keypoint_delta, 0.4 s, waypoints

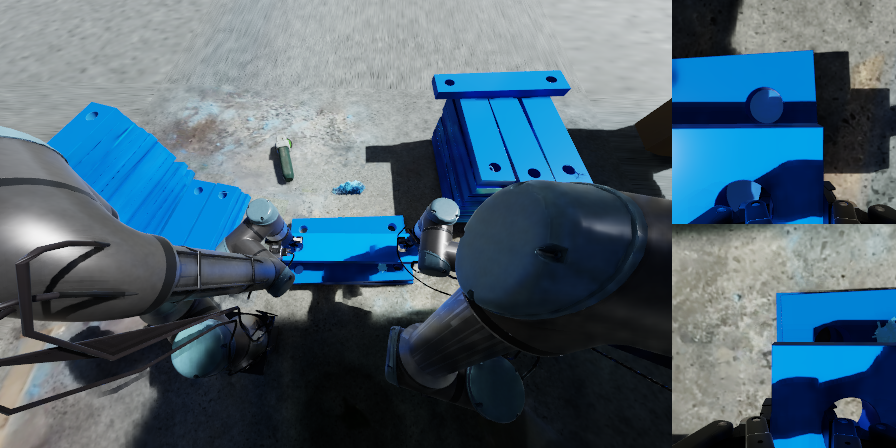R 248 831 259, -1 100 0, -100 -1 3, 38. L -223 832 271, 1 100 -1, -100 1 3, 38. Camera 968, -4 91 40, 100 5 0

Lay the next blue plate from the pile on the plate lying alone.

R494516597464499503540500500 L494516583538500499462500502
